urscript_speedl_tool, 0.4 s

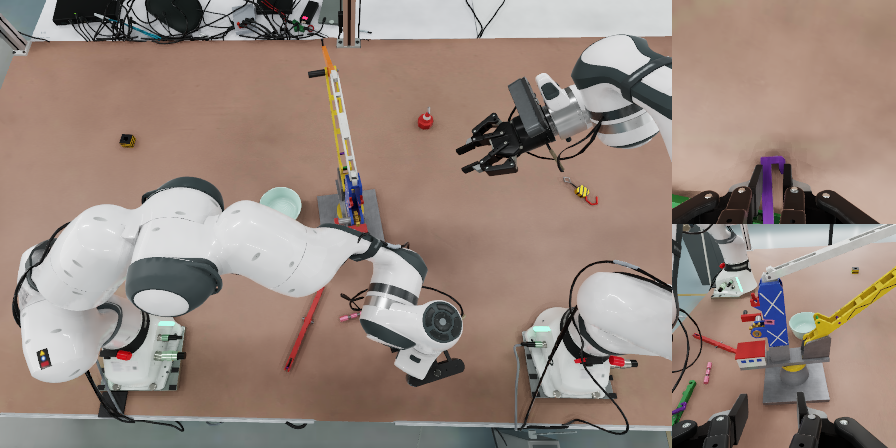R 258 757 456, -81 58 -13, -12 6 99, 45. L 163 1042 105, 0 100 0, -96 0 -28, 20. Camera 1060, -2 93 38, 100 3 0

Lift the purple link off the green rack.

speedl(in_tool([0.000, 0.000, 0.000, 0.00, 0.00, 0.00]), a=5) # right
rq_move(124) # right
speedl(in_tool([0.000, -0.002, 0.001, 0.00, 0.00, 0.00]), a=5) # left
rq_move(254) # left
